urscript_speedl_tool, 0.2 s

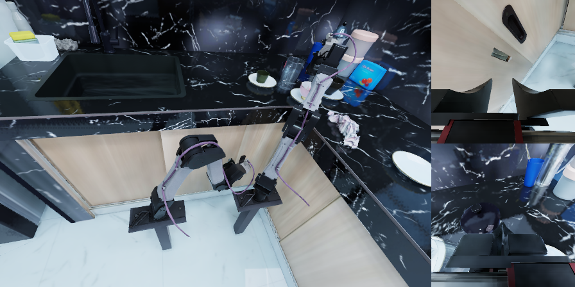R 514 330 907, 6 12 99, 100 3 -7, 0. L 148 799 574, 26 45 85, 61 61 -51, 49. Camera 416, 8 72 69, 99 -11 0

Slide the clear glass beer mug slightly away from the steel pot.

speedl(in_tool([0.004, 0.000, 0.000, 0.00, 0.00, 0.00]), a=5) # right
rq_move(255) # right
speedl(in_tool([0.000, 0.000, 0.000, 0.00, 0.00, 0.00]), a=5) # left
rq_move(109) # left
